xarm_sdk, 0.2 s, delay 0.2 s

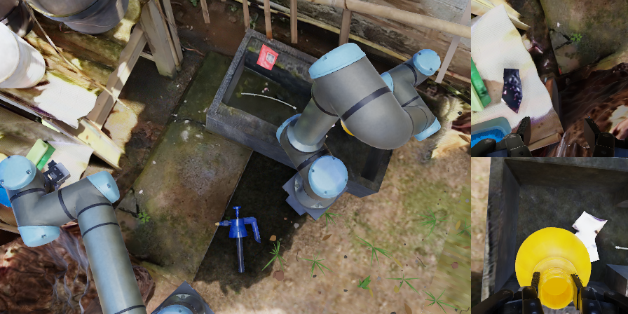R 55 -695 317, 6 8 -99, 89 45 9, 38. L 490 328 538, 4 18 -98, -100 1 -4, 64. Camera 23 51 1727, 17 -16 -97, -69 -72 0
right.set_servo_cartesian([55.5, -695.0, 317.1, 174.8, -2.4, 117.1])
right.set_gripper_position(364)
left.set_servo_cartesian([490.4, 327.8, 538.4, -177.6, 10.2, -90.0])
left.set_gripper_position(620)

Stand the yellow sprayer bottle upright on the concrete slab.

right.set_servo_cartesian([116.5, -591.3, 379.9, 174.3, -5.3, 120.1])
right.set_gripper_position(4)
left.set_servo_cartesian([490.4, 327.8, 538.4, -177.7, 10.2, -90.0])
left.set_gripper_position(621)
